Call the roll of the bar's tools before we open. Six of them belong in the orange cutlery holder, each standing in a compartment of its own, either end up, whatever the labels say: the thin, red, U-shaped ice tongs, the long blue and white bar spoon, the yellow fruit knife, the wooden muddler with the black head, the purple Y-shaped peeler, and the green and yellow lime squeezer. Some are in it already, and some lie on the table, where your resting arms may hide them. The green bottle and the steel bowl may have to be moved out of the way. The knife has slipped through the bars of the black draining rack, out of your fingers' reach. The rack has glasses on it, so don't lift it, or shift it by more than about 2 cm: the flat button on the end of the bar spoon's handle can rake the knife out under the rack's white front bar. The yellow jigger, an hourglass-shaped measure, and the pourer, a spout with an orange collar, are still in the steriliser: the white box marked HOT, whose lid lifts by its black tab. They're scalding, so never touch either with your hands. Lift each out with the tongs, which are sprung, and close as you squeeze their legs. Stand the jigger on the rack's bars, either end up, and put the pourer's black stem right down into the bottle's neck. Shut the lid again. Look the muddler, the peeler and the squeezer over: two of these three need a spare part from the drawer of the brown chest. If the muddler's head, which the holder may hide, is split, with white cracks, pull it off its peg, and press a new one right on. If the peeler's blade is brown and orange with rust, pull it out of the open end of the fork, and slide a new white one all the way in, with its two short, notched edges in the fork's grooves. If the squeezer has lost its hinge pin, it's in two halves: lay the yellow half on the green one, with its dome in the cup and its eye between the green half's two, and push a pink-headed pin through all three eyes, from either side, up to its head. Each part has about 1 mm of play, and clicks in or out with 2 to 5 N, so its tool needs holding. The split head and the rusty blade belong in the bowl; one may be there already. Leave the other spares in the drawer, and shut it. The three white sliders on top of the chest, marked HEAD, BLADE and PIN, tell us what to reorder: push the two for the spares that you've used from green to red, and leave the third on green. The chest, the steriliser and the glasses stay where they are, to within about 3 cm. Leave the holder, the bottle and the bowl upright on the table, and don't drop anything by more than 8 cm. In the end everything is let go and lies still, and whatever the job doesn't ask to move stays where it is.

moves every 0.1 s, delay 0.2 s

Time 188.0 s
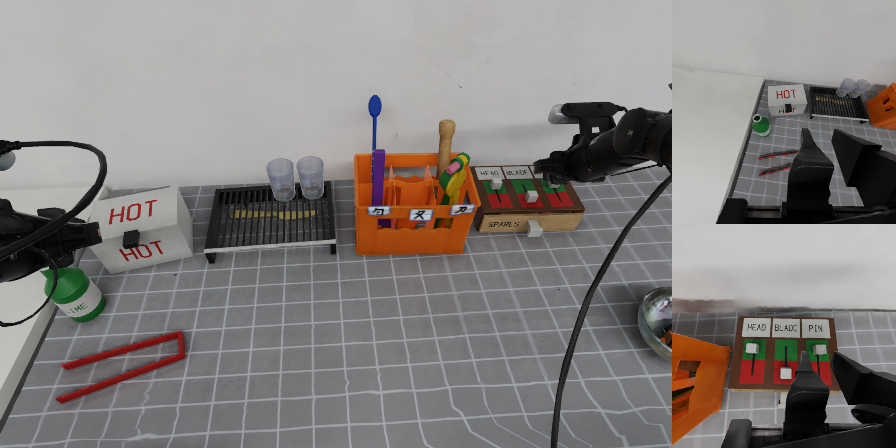C548 R590626385499580559600500501034 L421583320489566575599501513030

R509504500
R506503498
R504503498
R503504498
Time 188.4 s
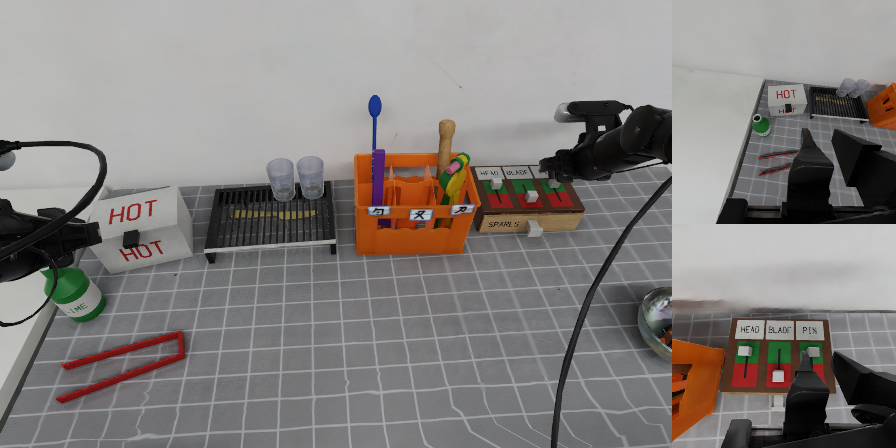C548 R593626386499580559600500501034 L421583320489566575599501513030

R503503498
R503504497
R503503498
R502502499
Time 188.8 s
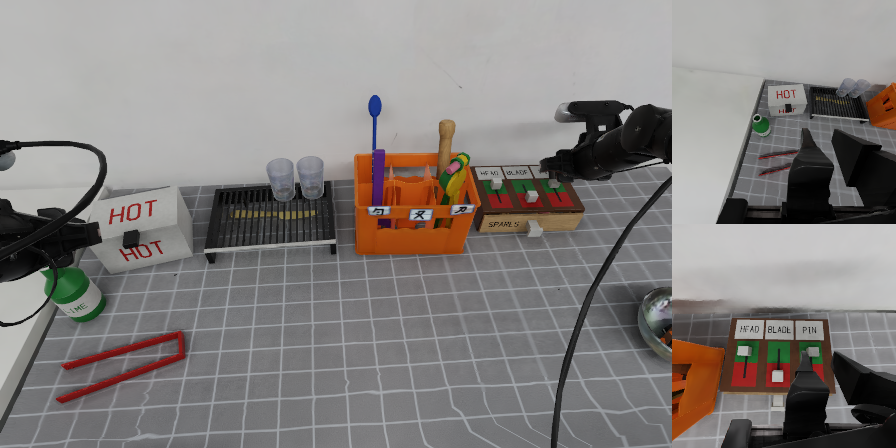C548 R593627386499581559600500501034 L421583320489566575599501513030

hold
hold
hold
hold
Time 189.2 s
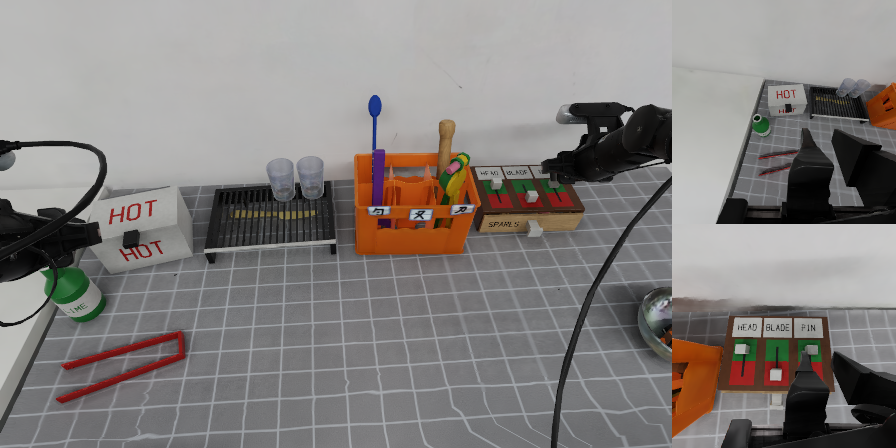C548 R594627385499582558600501500034 L421583320489566575599501513030

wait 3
R499504504
R498509507
R498508506
R497509506
R497507507
R497506508
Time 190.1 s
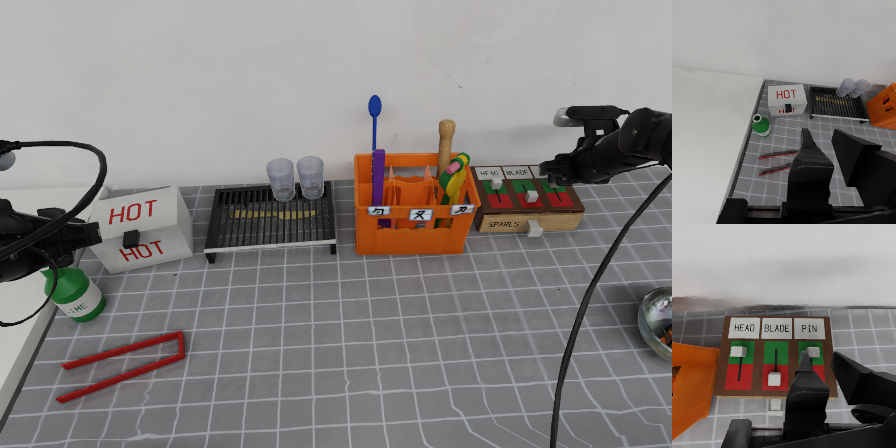C548 R594630387499582557600501500034 L421583320489566575599501513030

R497506508
R497504508
R497504508
R497504508
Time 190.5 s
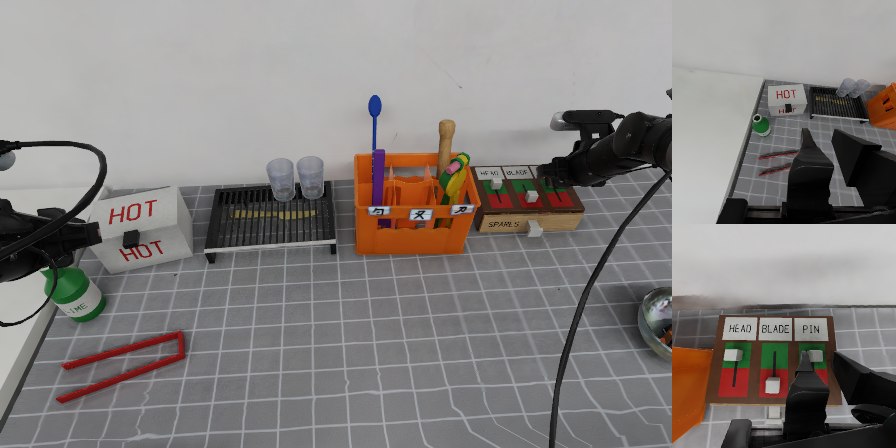C548 R594633388499583556600501500034 L421583320489566575599501513030

R497502507
R497500506
R497498505503500500500
R497497504503500500500
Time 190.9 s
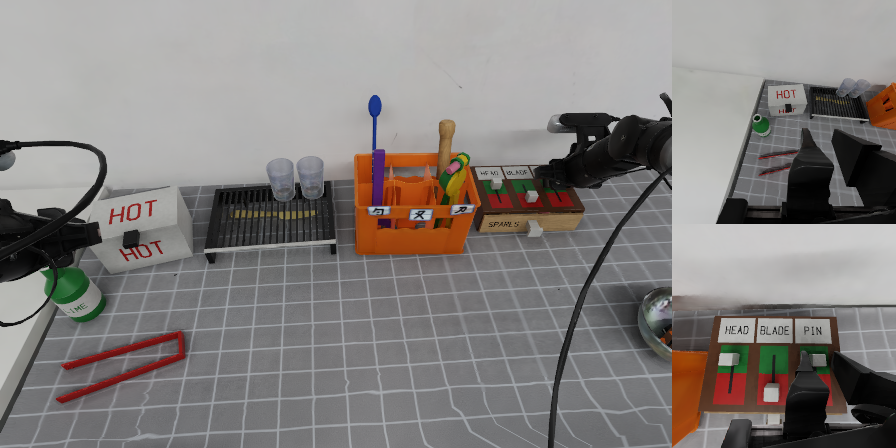C548 R594635389499583556600501500034 L421583320489566575599501513030

R497497504
R497498503
R498498502
hold
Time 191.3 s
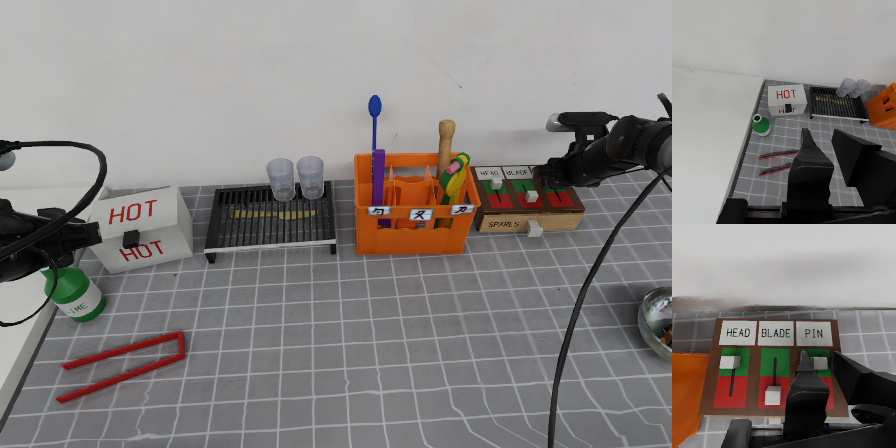C548 R594635390499582557600501500034 L421583320489566575599501513030

hold
hold
hold
R500500499500500500476
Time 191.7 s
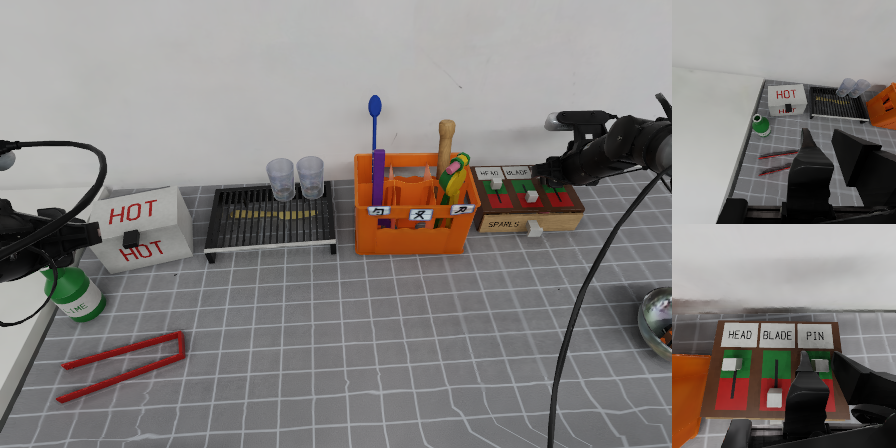C548 R593634391499581558600501501034 L421583320489566575599501513030

R501500499500500500476
R501500499500500500488
R500500499500500500494
R500500500500500500494
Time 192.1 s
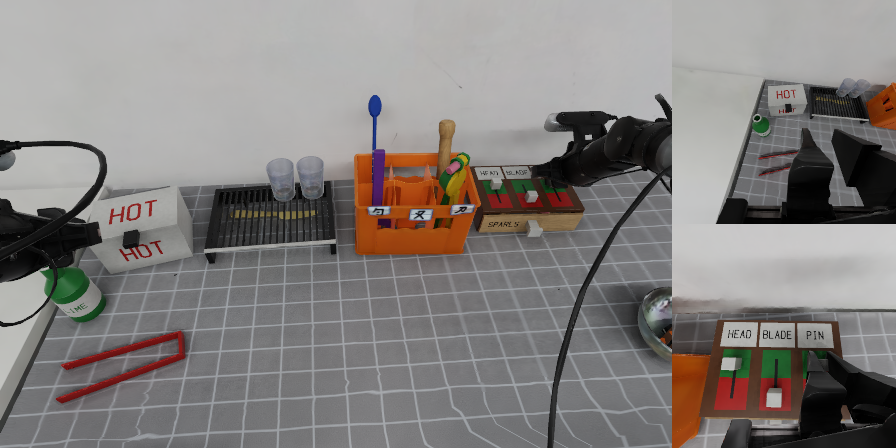C548 R593634390499581558600501501016 L421583320489566575599501513030

R500500499500500500494
R501500494
R501500488
R501500485
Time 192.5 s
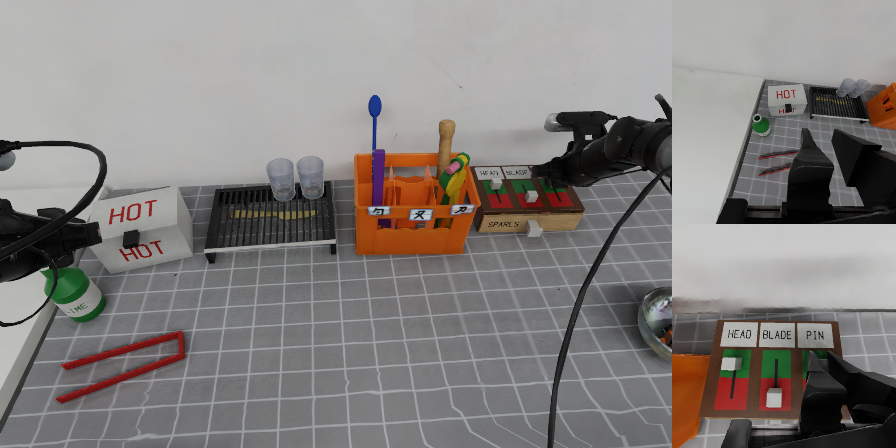C548 R593634390499581558600501501016 L421583320489566575599501513030

R501501485
R501501487
R501500489
R501500491
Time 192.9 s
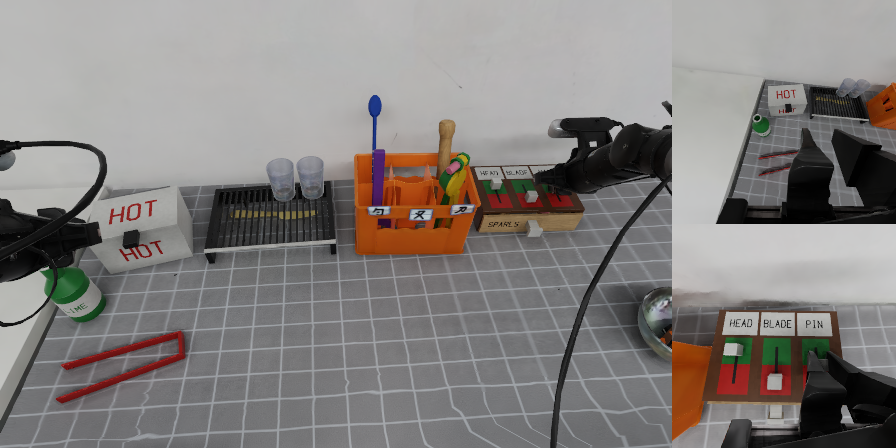C548 R593634386499581558600500501016 L421583320489566575599501513030

R501500491
R501500491
R501500491
R501500494
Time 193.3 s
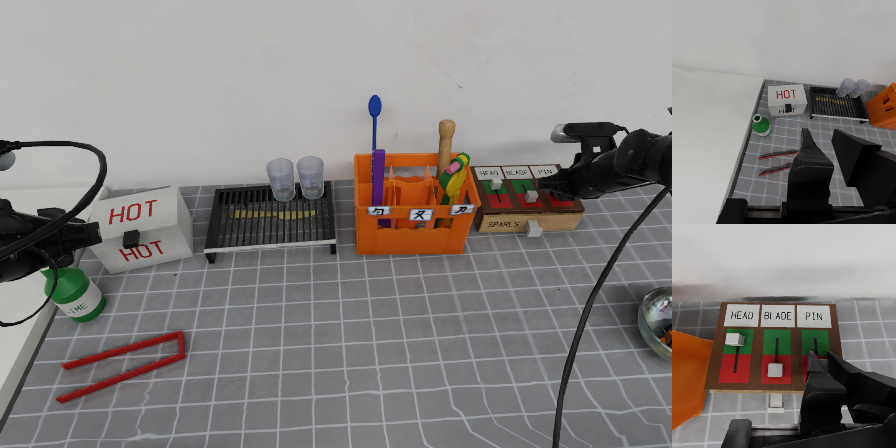C548 R593634383499581559600501501016 L421583320489566575599501513030

R501500497
R501500498
R501500498
R501500498
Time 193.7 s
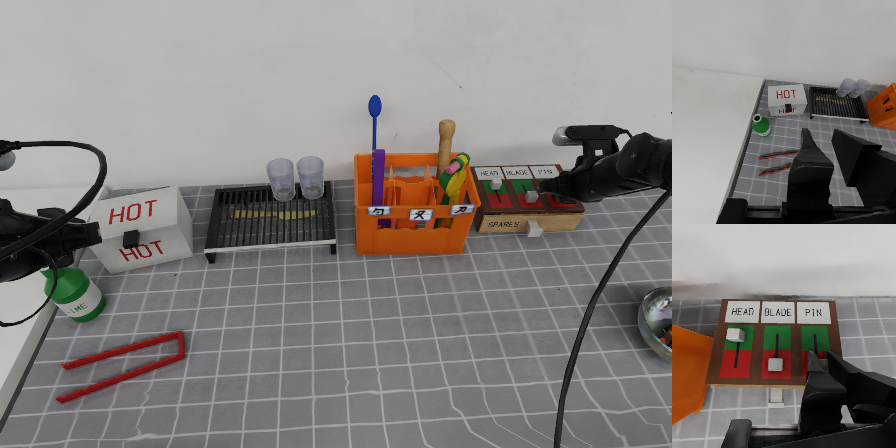C548 R593634381499581559600501500016 L421583320489566575599501513030

hold
hold
R500500499499500500519
R501500499499500500519
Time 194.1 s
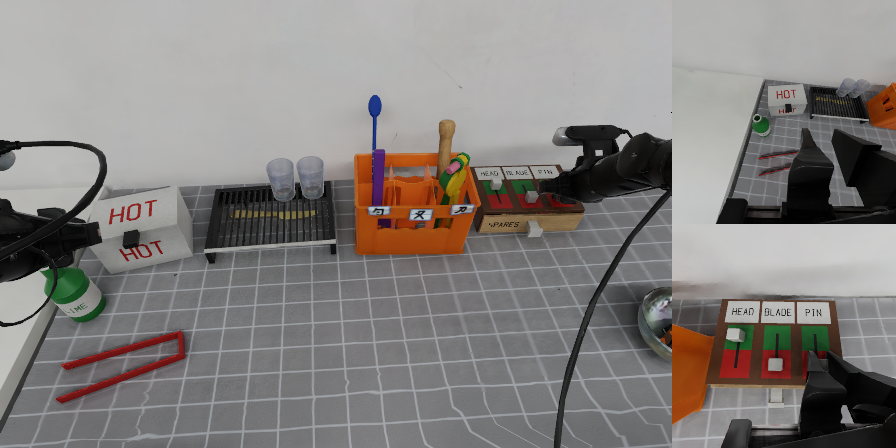C548 R593634381499581559600501501016 L421583320489566575599501513030

R501500499499500500512
hold
hold
hold
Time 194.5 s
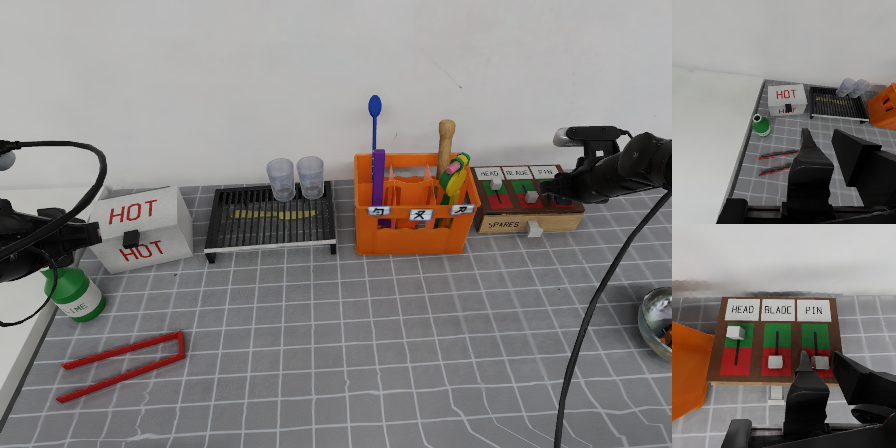C548 R593635380499582558600501501034 L421583320489566575599501513030

R500499502
R500499502
hold
hold
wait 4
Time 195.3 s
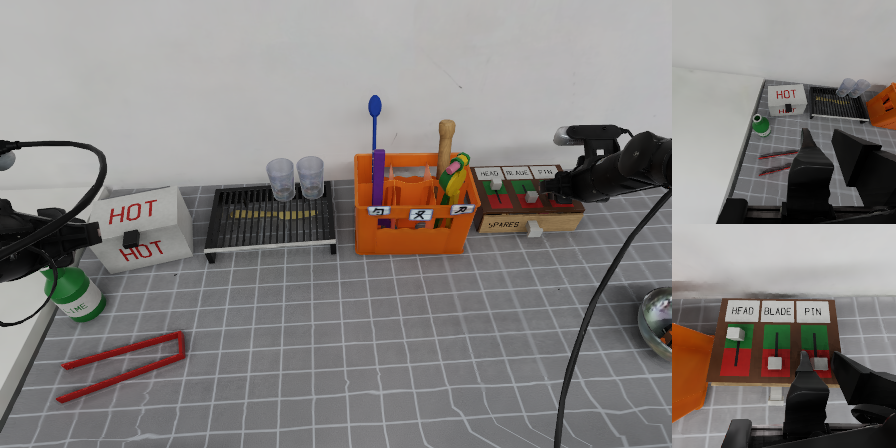C548 R593634381499581558600501501034 L421583320489566575599501513030

R499494497 L504497506500501500500
R499487495 L507495512500503499500
R500483494 L513491523500504499500
R500482494 L518490532499506499500
R501485494 L519492533499506498500
R501491496 L520494533499506498500
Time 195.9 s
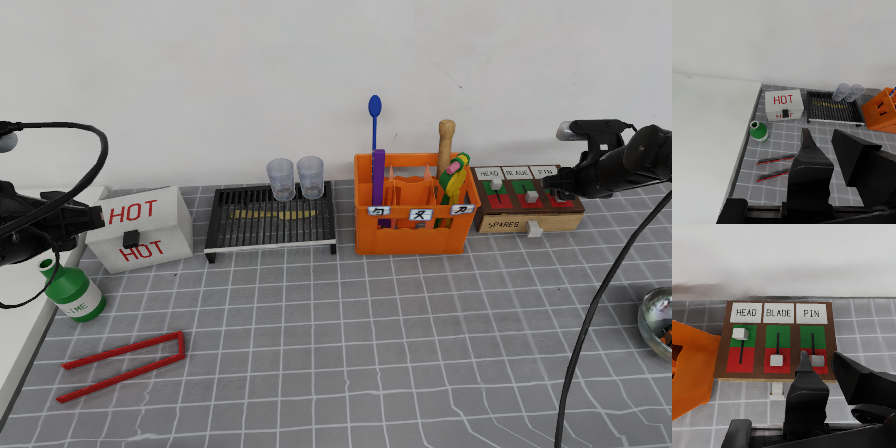C548 R593631380499581558600501501034 L423580325492564576599500511030

R501496497 L523494534499506498500
R501499498 L525493536499507497500
R501499498 L527495536499507497500
R501499498 L529498535499507497500
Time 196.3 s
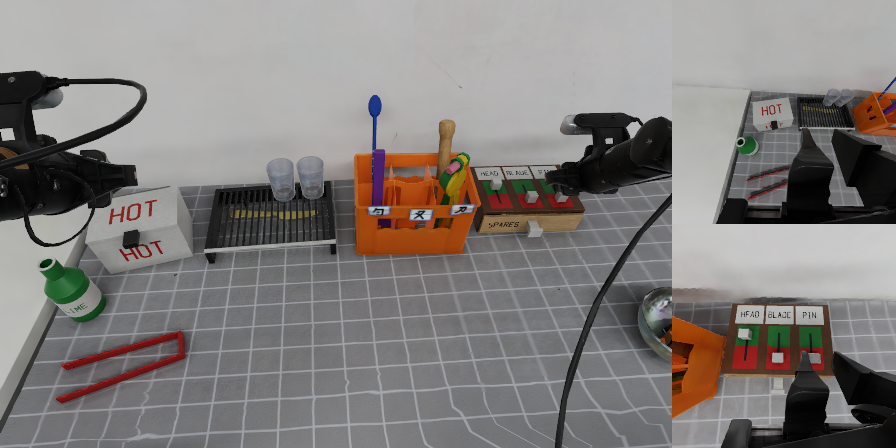C548 R593628379499581558600501501034 L430577336498565576600500504030

R501499499 L530500534499507498500
L531501533499507498500
L532501533499507498500
L532502532499507498500
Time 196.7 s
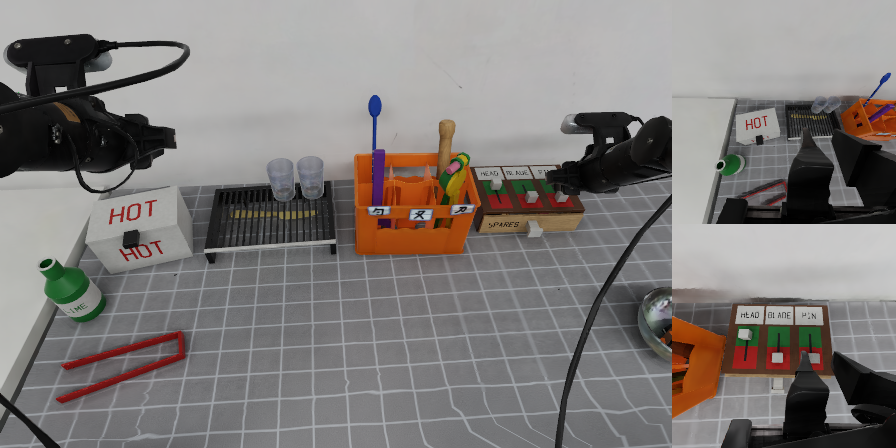C548 R593627379499581558600501501034 L439576348505566575600497496030

L533505531499506498500
L535507530499506498500
L535508528499506498500
L536509527499506497500
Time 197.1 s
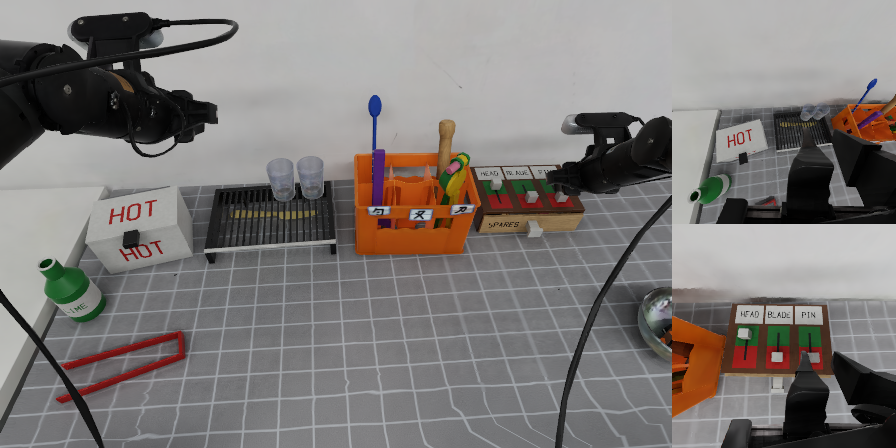C548 R593628379499581558600501501034 L449576359511566574599496489030

L537509527499506497500
L537510525499506497500
L538511524499506497500
L539513522499506498500
